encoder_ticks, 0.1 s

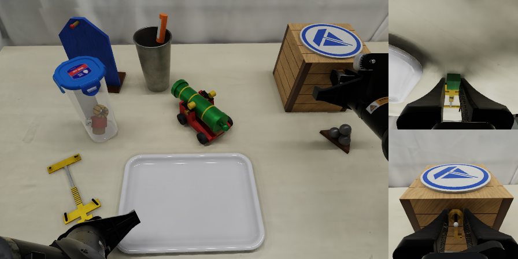R joints -2 108 -35 -3 -53 1, 449 -296 132, 97 3 -26, 3 -100 0, 19. L joints -72 100 -24 54 40 28, 163 179 17, 47 27 -84, -53 85 -2, 16. Camera 20 10 484, 63 -1 -78, 1 -100 2
2020,3271,1655,2018,1439,2056,19,1228,3187,1774,2659,2504,2366,16

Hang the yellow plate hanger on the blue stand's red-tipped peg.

2022,3278,1651,2023,1440,2055,8,1234,3189,1780,2650,2496,2371,0
